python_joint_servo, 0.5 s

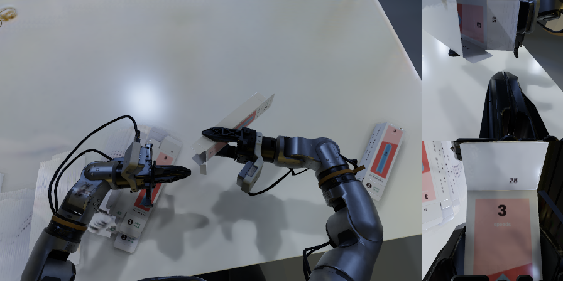R joints -48 -51 39 32 -30 -68 -8, 318 -48 135, 28 96 -3, 13 0 99, 49. L joints -36 45 -29 4 -53 12 -66, 265 4 110, -5 -100 -2, -99 4 14, 0. Camera 88 -28 653, 41 -5 -91, -11 -99 0
right.servo_j([-0.841, -0.891, 0.676, 0.551, -0.521, -1.195, -0.139])
right.gripper.move(0.049)
left.servo_j([-0.635, 0.793, -0.514, 0.077, -0.931, 0.214, -1.145])
left.gripper.move(0.000)

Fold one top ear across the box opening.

right.gripper.move(0.037)
left.servo_j([-0.481, 0.794, -0.481, -0.245, -0.914, 0.287, -0.619])
